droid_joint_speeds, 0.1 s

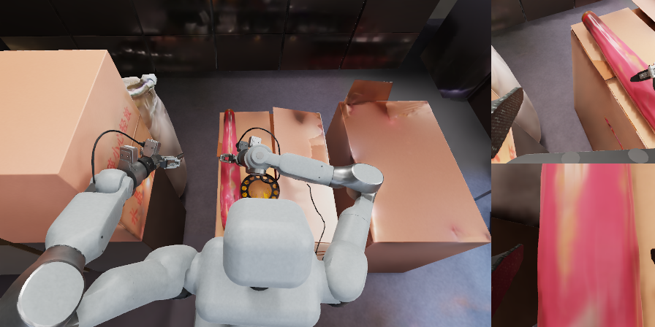R joints 19 66 -55 102 147 -7 65, 510 122 819, 38 38 -85, 8 -92 -38, 100. L joints 39 66 7 -133 -130 1 22, 413 324 1042, 77 -23 -60, -27 -96 3, 100. Camera -105 34 1861, 51 2 -86, 6 -100 1

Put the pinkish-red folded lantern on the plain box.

[-0.02, -0.01, -0.03, -0.01, -0.05, -0.05, -0.06, 0.40, 0.00, 0.00, 0.00, 0.00, 0.00, 0.00, 0.00, 0.00]
